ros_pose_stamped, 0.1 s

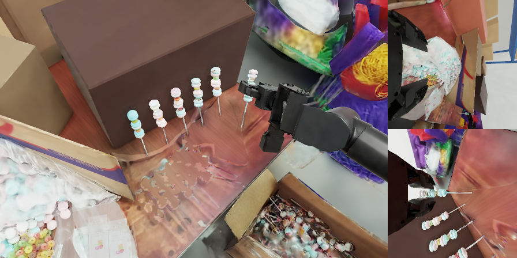R 574 -433 123, 77 -7 -63, 28 93 24, 26. L 263 434 265, 75 -32 -58, -40 -92 0, 82. Camera 142 -48 853, 43 -21 -88, -36 -93 4
right_pose: {position: {x: 0.5737, y: -0.4326, z: 0.1233}, orientation: {x: 0.184, y: 0.884, z: 0.048, w: 0.428}}
right_gripper: {position: 0.0260}
left_pose: {position: {x: 0.2627, y: 0.4340, z: 0.2654}, orientation: {x: 0.869, y: -0.182, z: 0.450, w: 0.092}}
left_gripper: {position: 0.0824}

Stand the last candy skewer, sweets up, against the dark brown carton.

right_pose: {position: {x: 0.5853, y: -0.4225, z: 0.1317}, orientation: {x: 0.122, y: 0.871, z: 0.051, w: 0.474}}
right_gripper: {position: 0.0240}
